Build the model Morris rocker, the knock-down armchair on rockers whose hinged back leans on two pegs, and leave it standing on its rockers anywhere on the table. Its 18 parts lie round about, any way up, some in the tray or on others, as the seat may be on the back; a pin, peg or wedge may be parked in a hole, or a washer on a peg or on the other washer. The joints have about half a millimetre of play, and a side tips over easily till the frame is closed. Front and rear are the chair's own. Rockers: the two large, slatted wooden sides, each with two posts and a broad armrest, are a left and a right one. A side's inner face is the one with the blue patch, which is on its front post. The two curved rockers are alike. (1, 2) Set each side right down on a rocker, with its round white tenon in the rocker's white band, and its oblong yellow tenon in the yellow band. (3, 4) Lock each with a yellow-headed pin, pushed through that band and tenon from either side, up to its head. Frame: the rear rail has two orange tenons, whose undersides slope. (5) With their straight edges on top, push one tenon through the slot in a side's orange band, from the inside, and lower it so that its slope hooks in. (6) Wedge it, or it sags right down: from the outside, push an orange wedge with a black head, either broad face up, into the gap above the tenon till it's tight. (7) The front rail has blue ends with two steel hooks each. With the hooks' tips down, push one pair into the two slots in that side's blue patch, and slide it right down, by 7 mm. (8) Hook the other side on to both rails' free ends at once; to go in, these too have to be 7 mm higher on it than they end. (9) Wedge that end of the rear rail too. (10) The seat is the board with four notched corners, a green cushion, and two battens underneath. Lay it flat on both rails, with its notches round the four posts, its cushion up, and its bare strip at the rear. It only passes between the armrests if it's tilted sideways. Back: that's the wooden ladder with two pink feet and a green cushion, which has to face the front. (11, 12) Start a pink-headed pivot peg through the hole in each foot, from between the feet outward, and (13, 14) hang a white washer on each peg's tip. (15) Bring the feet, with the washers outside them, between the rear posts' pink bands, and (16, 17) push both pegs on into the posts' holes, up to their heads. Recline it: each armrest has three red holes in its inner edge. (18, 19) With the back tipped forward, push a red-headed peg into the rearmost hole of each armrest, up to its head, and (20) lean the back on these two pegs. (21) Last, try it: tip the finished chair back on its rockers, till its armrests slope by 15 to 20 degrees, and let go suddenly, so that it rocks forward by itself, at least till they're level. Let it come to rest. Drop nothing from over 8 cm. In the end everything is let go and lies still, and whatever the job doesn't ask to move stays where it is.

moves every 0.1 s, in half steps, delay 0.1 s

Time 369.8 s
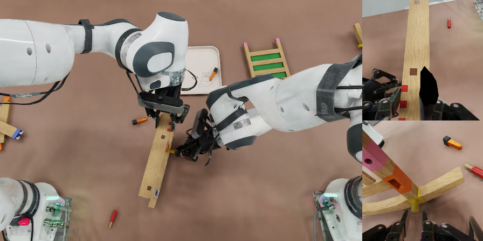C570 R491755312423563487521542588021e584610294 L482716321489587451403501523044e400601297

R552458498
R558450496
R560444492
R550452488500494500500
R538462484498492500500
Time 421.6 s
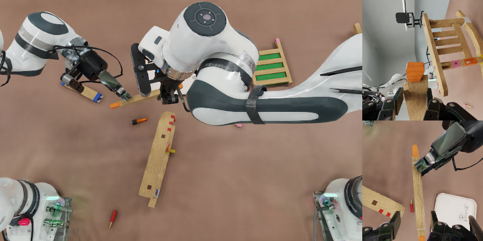C570 R479682339469594512476480595048e607595284 L458693336573521435493597523036e383596299

R476500496508494496500
R478500494508494496500
R478500494508494496500
R480502494508494496500
R482502494508494496500
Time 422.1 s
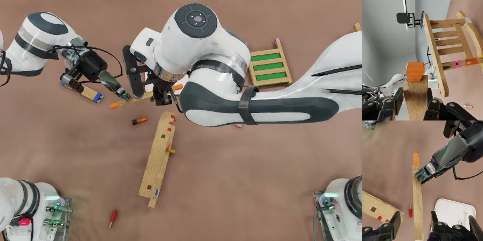C570 R475682338468594512474479594048e605596285 L458693336573520435493597523036e383596299

R488502496508496496500
R494502498508496496500
R498502500506498496500
R500502500506498496500
R500500500506498496500
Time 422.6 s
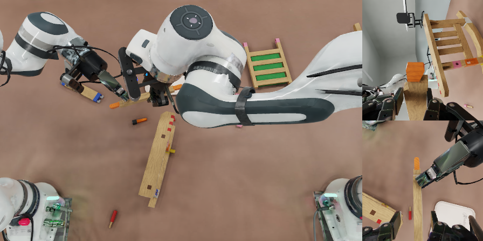C570 R473682338468594512472478594048e604596286 L458693336573520435494597523036e383596299

R500504500508498496500
R500508500508500496500
R498516500
R498524502504504500500
R494536506
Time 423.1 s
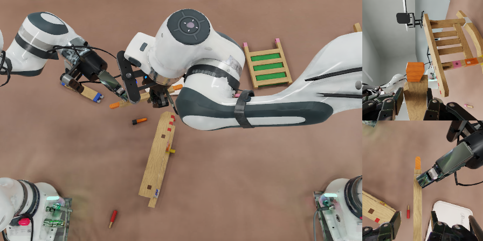C570 R473683338469594514469476592048e603597286 L458693336573520435494597523036e383596299

R490542508504506502500
R492536506504506502500
R494534506502506502500
R496530504502506502500
R498524506502506502500
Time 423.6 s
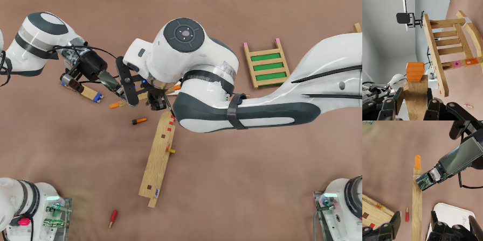C570 R471689339468594514469476592048e600598288 L458693336573520435494597523036e383596299

R498522506504506502500
R498520506504506502500
R498520504504506502500
R498520504502506500500
R500516504502506500500
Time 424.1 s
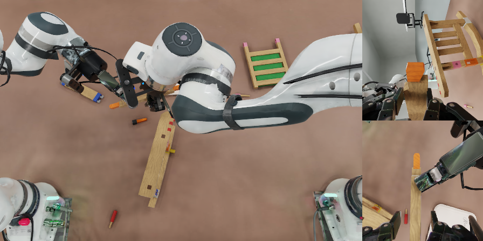C570 R470693339468594514469476592048e598600289 L458693336573520435494597523036e383596299

R500512504502506502500
R500506504502506502500
R500502504504506502500
R502502502504506502500
R502502502504506502500
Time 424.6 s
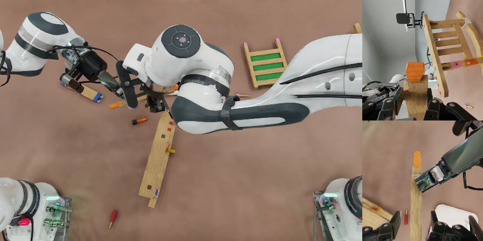C570 R470694339468594514469476592048e598600290 L458693336573520435494597523036e383596299

R502502502502508502500
R504502500502506500500
R504504500
R506502500500502500460
R506502500500500500460
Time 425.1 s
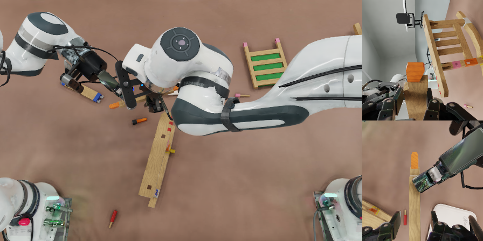C570 R469694340468593516472474592048e597600289 L458693336573520435494597523036e383596299

R506502500500500500460
R504500498500500500466
R504498498500500500480
R504498498500500500483
R504498498500500500483
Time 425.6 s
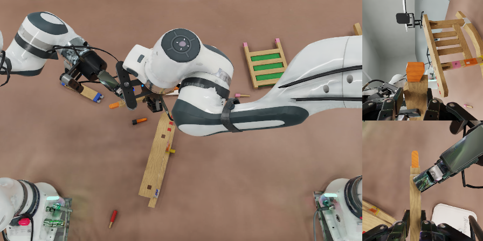C570 R469695340468593516472474592017e597600289 L458693336573520435494597523036e383596299

R504498498500500500483
R504498498
R504498498
R504498498
R504498498
R504498498
R504498498
R504498500
R504498500
R504498500
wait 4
L500500500500500500518
L500500500500500500518
L500502500500500500518
L500502500500500500514
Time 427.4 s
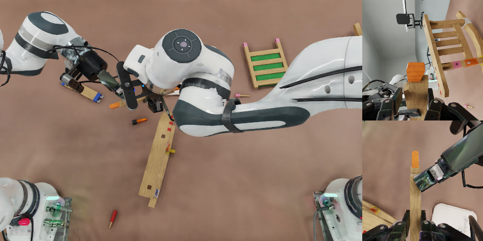C570 R470695339468593516472474592017e598600289 L458693336573520434494597523051e384596299

R498496502 L500504502
R494496502 L500504502
R494498502 L500504502
R494500500 L500504502
R494500500 L500504502
R494500500 L500504502
R494500500 L500504502
R494500500
R494500500 L498502506
R494500500 L496500508
R494500500 L490498512
R494500500 L486498516
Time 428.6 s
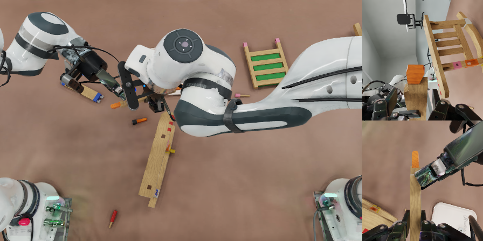C570 R470694340468593517472474592017e598599289 L458693336573520435494597523054e383597299

R494500500 L476494524
R496502500 L470492528
R496504500 L464488532
R496504500 L462486530
R496504500 L466488528
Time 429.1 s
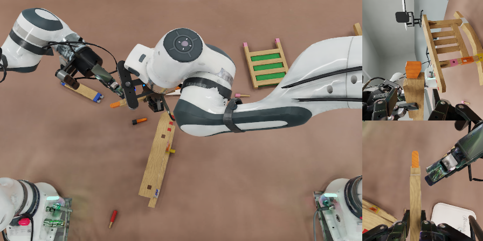C570 R470694340468593517472474592017e598599289 L453692341574521436493597524054e383597300

R496504500 L472490522
R496504500 L480492514
R496502498 L484494510
L484494510
L482492512
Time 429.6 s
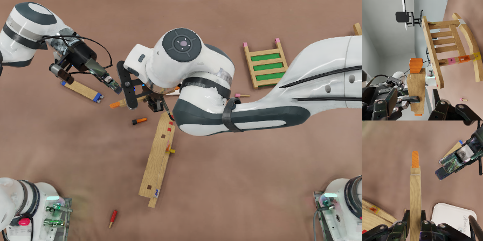C570 R470695340468593516472474592017e598600289 L450691344574521436493597523054e382598302

L480492514
L480492512
L484492508
L488494504
L492494500
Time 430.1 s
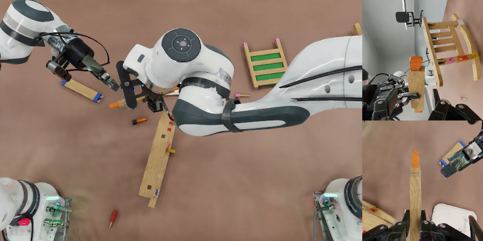C570 R470694340468593516472474592017e598600289 L448691346574521436493597523054e382598303

L494496498
L494496498
L494496498
L494496500
L496498502
hold
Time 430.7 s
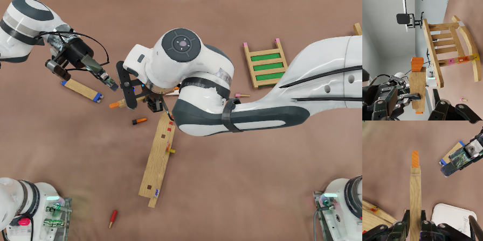C570 R470694340468593516472474592017e598600289 L447690346573520435494597523054e382598303

hold
hold
hold
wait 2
R524502498498504494490
R544504498496510486490
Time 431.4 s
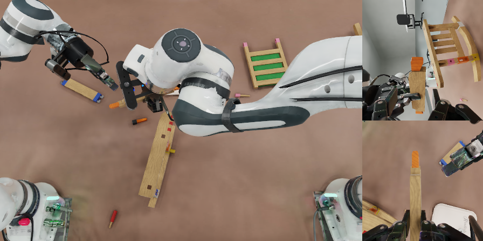C570 R470695339469594516472475592017e598600289 L447690346573520435494597523054e383598303

R570494492492516480490
R588480491492522478490
R590472489492524480490
R594460481494526482490
R596458473494526482490
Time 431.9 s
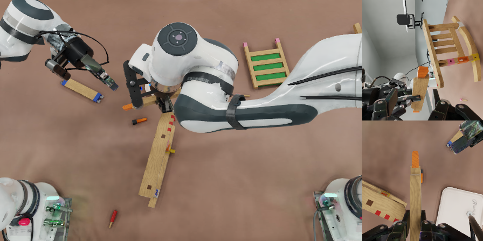C570 R482694338484598513476484596017e601598287 L447690346573520435494597523054e383598303

R602458467494526482490
R580470473496520488490
R582478469496520492490
R588486461494522492490
R600490453494524490490
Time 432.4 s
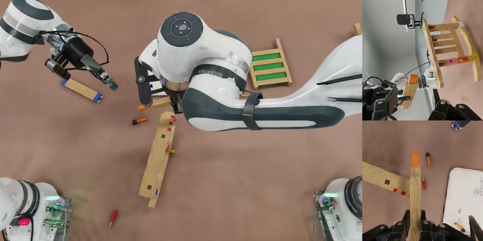C570 R494687332494599509484490598017e607594282 L447690346573520435494597523054e383598303

R584492463496520492490
R582494457498522496490
R582498449496524500490
R590502437496526500490
R578502451498522500490
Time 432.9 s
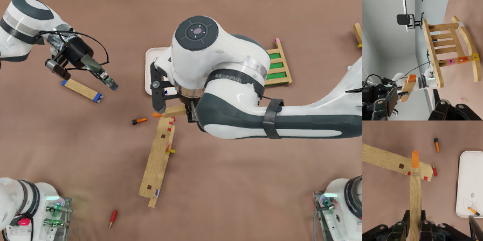C570 R505687323499600504493496600017e615592277 L447690346573520435494597523054e383598303

R576512446500522504490
R572526440498526510490
R566534440498526512490
R558554448502526518490
R548570454504526520490
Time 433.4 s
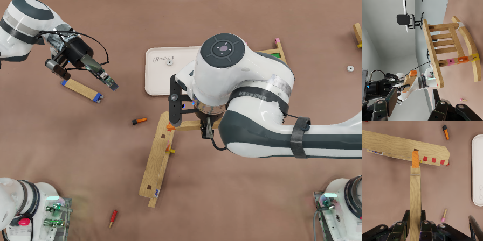C570 R514690313497600500504500600017e623590271 L447690346573520435494597523054e383598303

R542580460504526522490
R536590468504524520490 L502502488502504502500
R532594476506522520490 L504504478506508502500
R526596480506520520490 L506508468508512504500
R522570486506516516490 L510504470508512504500
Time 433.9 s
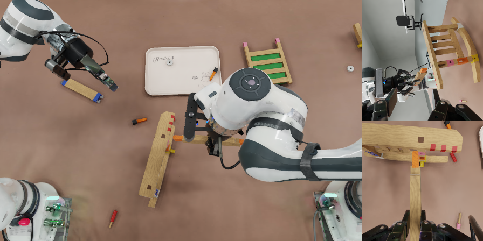C570 R517707307486599501514501599017e627589268 L447691344571521433494597524054e383598303

R518572490504514514490 L514506460510516506500
R510576492504514514490 L514508450514520508500
R506592492504514514490 L516512442518522508500
R504580492502512512490 L514510454516516508500
R504586494500512510490 L512508444518520508500
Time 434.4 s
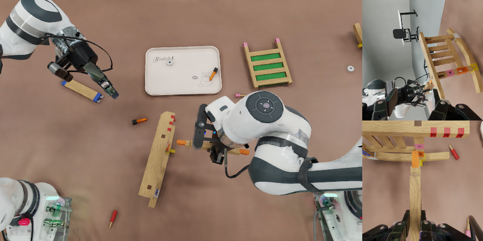C570 R519720305479598504519500598017e623590269 L448692337561527426495595531054e383597300

R500588498500510508490 L508508434522526508500
R498578498502510508490 L508508438522524508500
R496572498502508506490 L508504432524528508500
R494564502502508506490 L506502426528532508500
R492552506504506504490 L500500424532538506519
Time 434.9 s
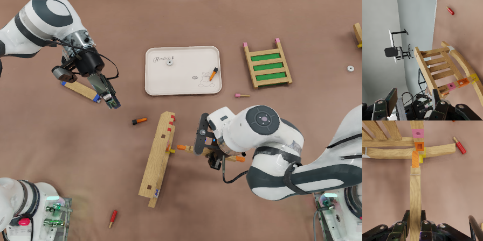C570 R518733304476597504522501598017e614591275 L449693327546539420497591542054e382595294

R488542508504504504490 L500498424534540504519
R486534510 L498496430534542504519
R482530514 L496496436534540502508
R482526516 L494500444536542500500
R482524512 L494502448536542498500
